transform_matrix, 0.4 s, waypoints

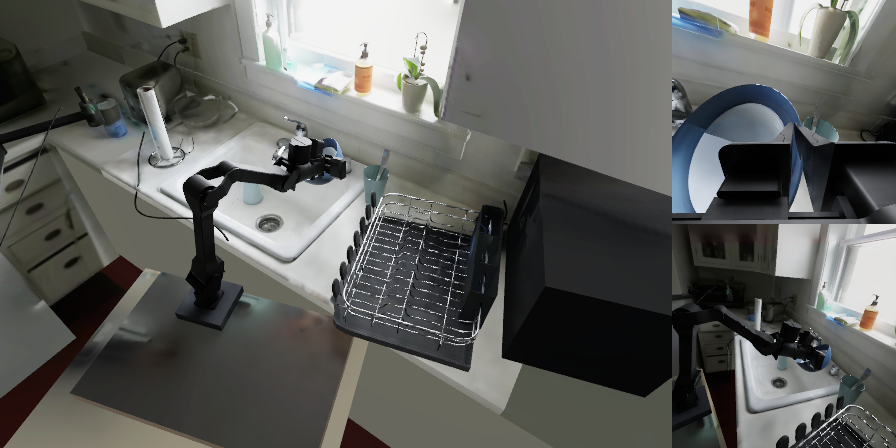R 481 -230 200, 89 -39 -25, -34 -91 24, 1. Camera -546 -543 1000, 67 20 -71, 29 -96 0
matrix: 0.322 -0.336 0.885 0.481 0.126 -0.911 -0.392 -0.230 0.938 0.238 -0.251 0.200; gripper: 0.001

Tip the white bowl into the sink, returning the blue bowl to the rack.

matrix: 0.425 -0.035 0.904 0.521 0.519 -0.809 -0.276 -0.163 0.741 0.587 -0.326 0.047; gripper: 0.000
